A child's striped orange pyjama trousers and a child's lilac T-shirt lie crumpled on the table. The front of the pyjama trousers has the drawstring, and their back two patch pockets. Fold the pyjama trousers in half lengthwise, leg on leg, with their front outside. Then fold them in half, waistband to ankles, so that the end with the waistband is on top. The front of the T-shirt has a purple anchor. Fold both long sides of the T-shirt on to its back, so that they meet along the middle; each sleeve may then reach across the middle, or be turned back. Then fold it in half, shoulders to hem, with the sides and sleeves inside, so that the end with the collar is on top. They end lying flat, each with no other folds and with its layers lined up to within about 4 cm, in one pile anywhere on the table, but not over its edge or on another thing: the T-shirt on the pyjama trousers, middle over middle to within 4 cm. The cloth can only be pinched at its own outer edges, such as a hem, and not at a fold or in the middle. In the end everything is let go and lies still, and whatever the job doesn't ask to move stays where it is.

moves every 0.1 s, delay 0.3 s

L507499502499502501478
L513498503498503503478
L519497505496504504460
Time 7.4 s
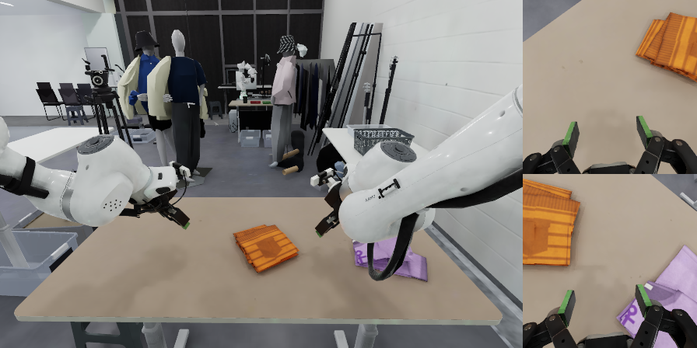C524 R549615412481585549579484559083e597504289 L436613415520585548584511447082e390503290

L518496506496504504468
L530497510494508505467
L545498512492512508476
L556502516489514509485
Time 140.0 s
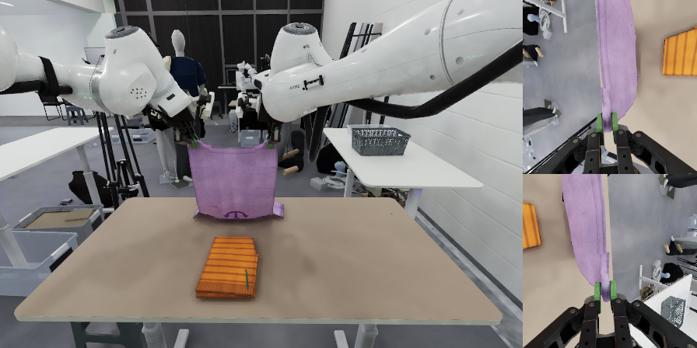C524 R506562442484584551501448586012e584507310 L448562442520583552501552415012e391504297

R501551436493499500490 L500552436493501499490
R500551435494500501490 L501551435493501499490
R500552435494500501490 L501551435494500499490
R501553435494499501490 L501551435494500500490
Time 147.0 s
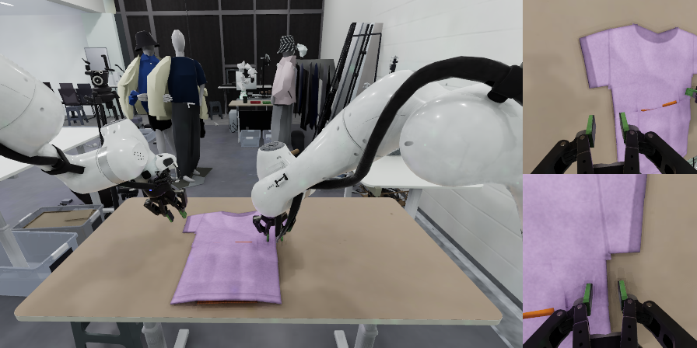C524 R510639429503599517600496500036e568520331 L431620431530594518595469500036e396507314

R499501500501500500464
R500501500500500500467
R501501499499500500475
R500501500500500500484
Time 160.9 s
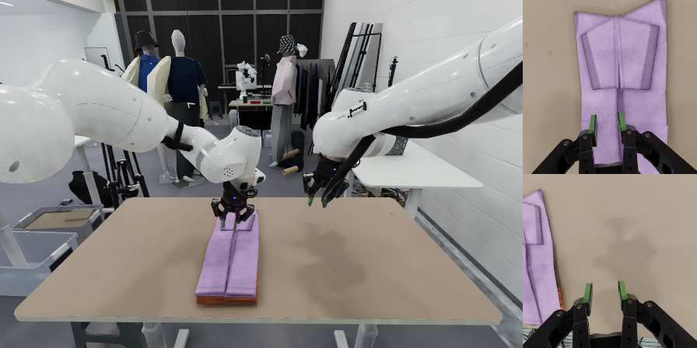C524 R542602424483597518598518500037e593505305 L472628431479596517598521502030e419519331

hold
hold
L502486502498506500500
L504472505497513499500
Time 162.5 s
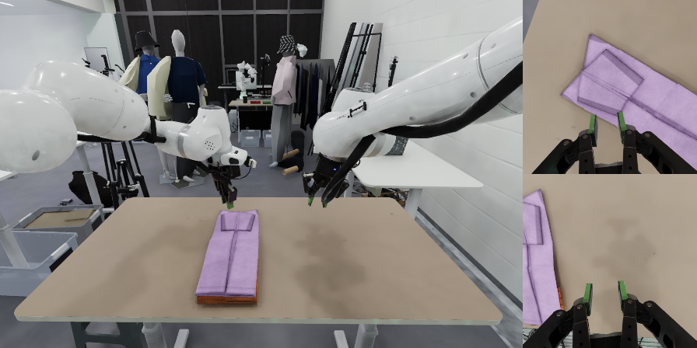C524 R542602424483597518598518500037e593505305 L469619450507599512557506418030e410522340

L497504522504529493500
L498504522505529493500
L497508529504526493500
L495511535504523493500
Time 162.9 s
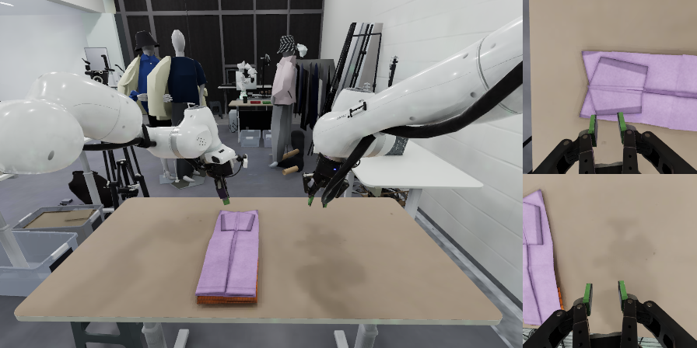C524 R542602424483597518598518500037e593505305 L467620460521597508510506401030e405528348

L498507522502513496500
L502501505500503499500
L505495494
L501497497
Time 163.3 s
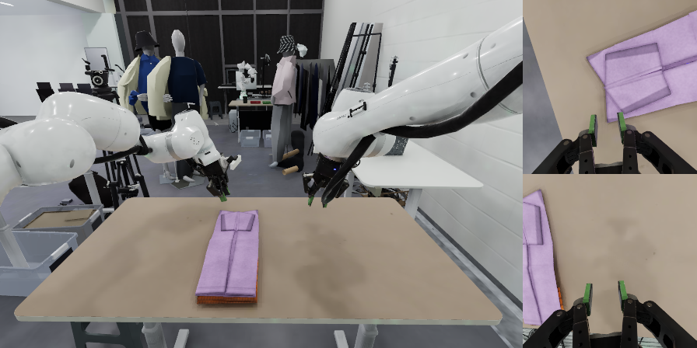C524 R542602424483597518598518500037e593505305 L464624473532594505477513404030e401537357

L497502499
L500502499
L502499499
hold
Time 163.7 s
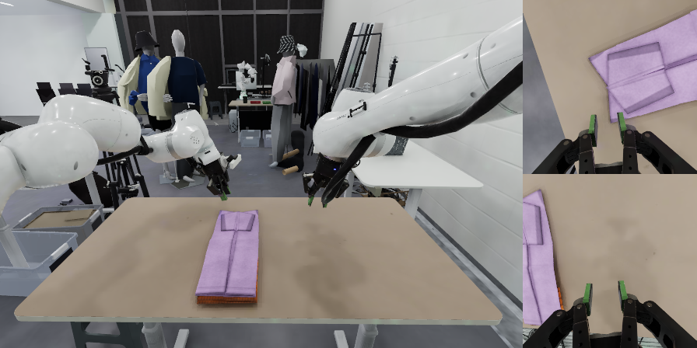C524 R542602424483597518598518500037e593505305 L464623473532594505475514404030e401539358

hold
hold
hold
hold
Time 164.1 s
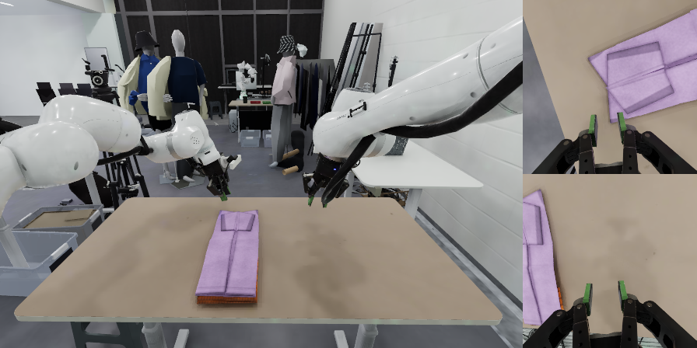C524 R542602424483597518598518500037e593505305 L465623473532594505475514404030e401539359

L500515500
L499529501500499500500
L500534503
L500527504
L500515502
L500512502
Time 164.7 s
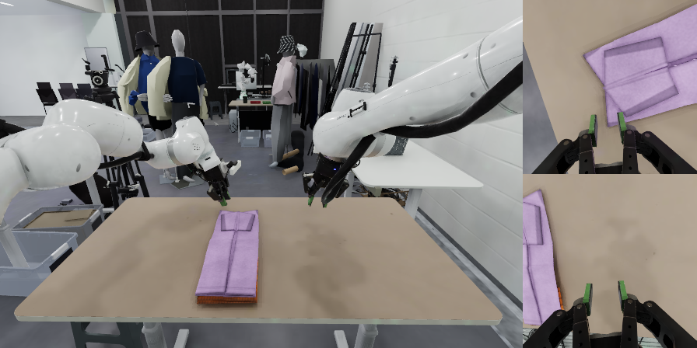C524 R542602424483597518598518500037e593505305 L464631473532595504476513404030e401541360

L501509501
L501507501
L500503501
L499502501
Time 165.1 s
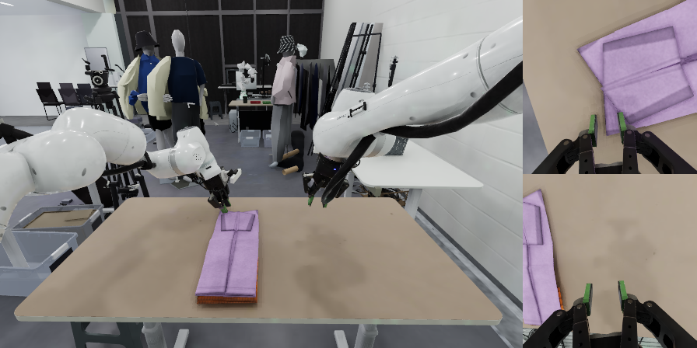C524 R542602424483597518598518500037e593505305 L464638473533594505476513404030e401543361

L499502501500499500470
L500502501500499500470
L500502501500500500473
L500502501500500500482
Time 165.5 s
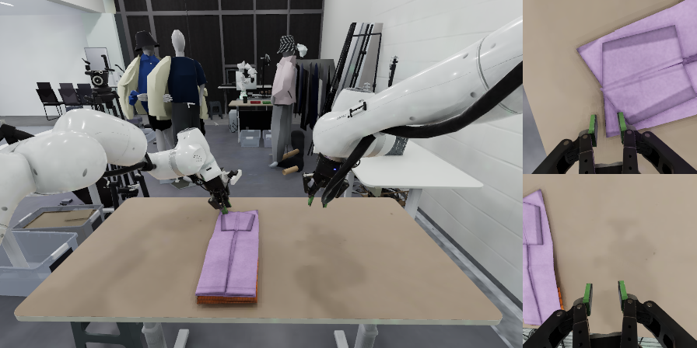C524 R542602424483597518598518500037e593505305 L464638473533594505476513404029e401544362

L500502500500500500488
L500501500500500500488
L500501500500500500488
hold
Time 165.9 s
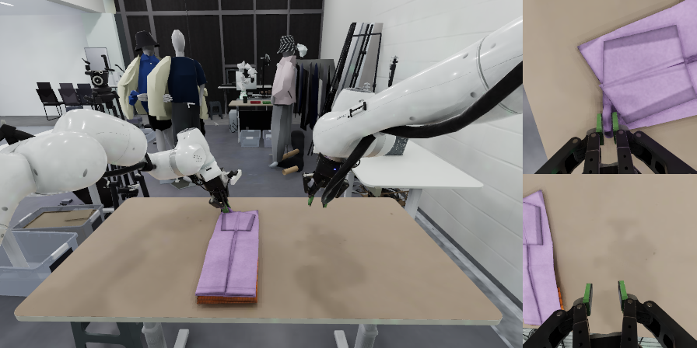C524 R542602424483597518598518500037e593505305 L464639473533594505476513404012e401544362

hold
hold
hold
hold
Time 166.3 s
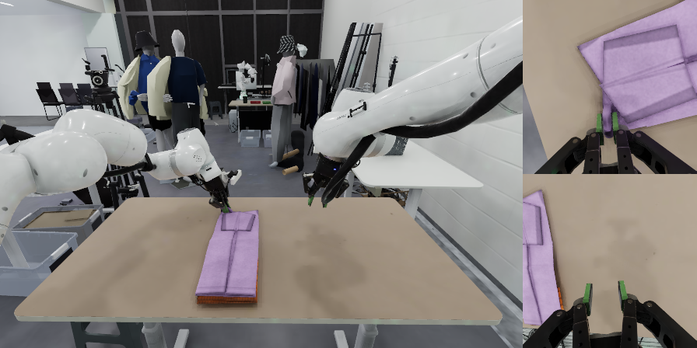C524 R542602424483597518598518500037e593505305 L464639473533594505476513404012e402543361

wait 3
L500483497501498505490
L500466493503496510490
L501450488503495512490
L500449484502494511490
L497455482501493509490
L498454479500492507490
L499449472500493505490
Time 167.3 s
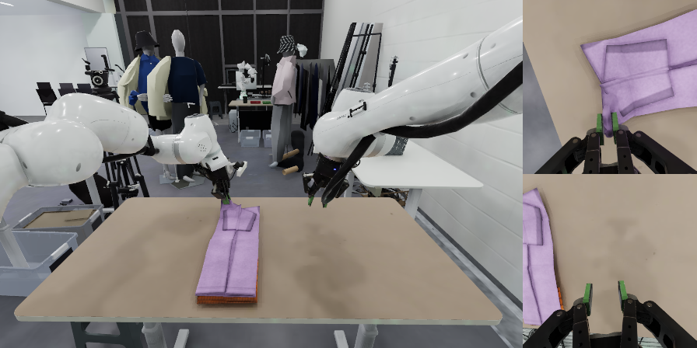C524 R542602424483597518598518500037e593505305 L465625470520597510480514403012e405536355

L498448470500493504490
L498452463500494503490
L499454459500496502490
L498460451501497501490
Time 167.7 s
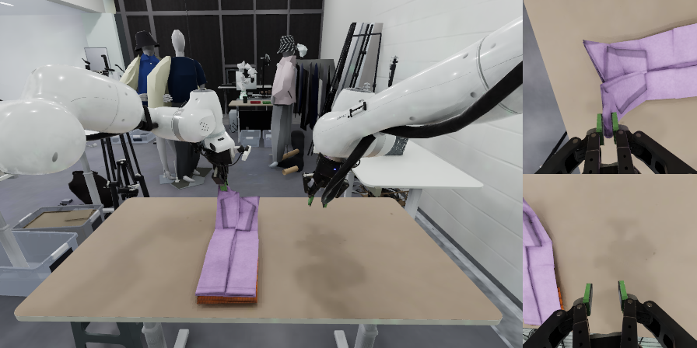C524 R542602424483597518598518500037e593505305 L465606461510599512490513401012e407525344

L498465445501497500490
L498475439502497499490
L499481438503497499490
L499495437505497499490
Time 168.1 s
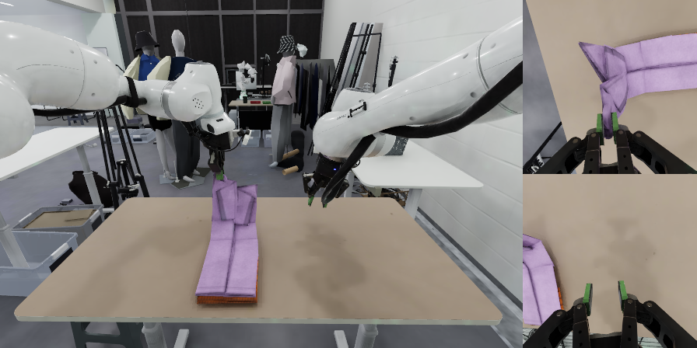C524 R542602424483597518598518500037e593505305 L465588444506599513495514401012e405514328

L499504438507497499490
L499514441510497498490
L498519443512497498490
L498526450513498498490
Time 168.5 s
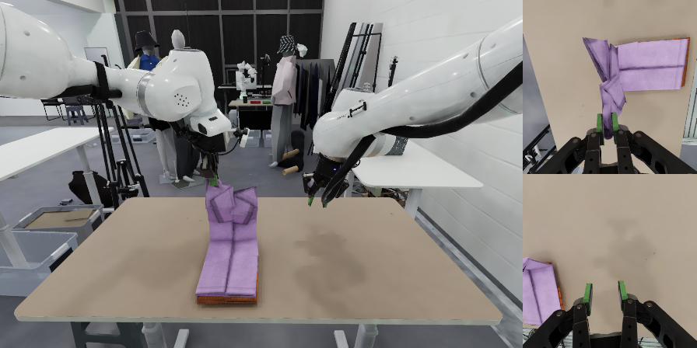C524 R542602424483597518598518500037e593505305 L465583419506598519499519402012e400505303

L498531455512498499490
L498533463512498499490
L499532466512498499490
L498531471511498498490
